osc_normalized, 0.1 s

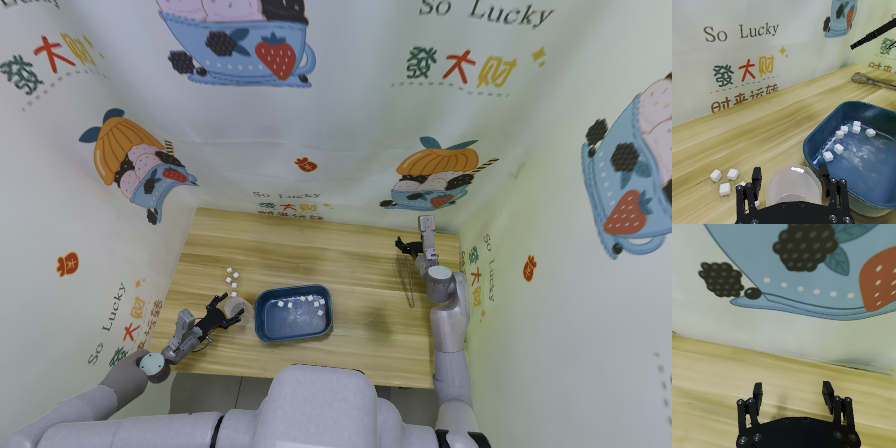R 563 -228 142, 79 14 -60, 17 -99 -1, 70. L 325 327 111, 77 -59 -25, -61 -80 1, 68. Camera 74 -11 1181, 46 3 -89, 6 -100 0

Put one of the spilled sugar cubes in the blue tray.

[0.000, 0.000, 0.000, 0.000, 0.000, 0.000, -1.00, 0.049, -0.002, 0.032, 0.021, -0.002, -0.010, -1.00]
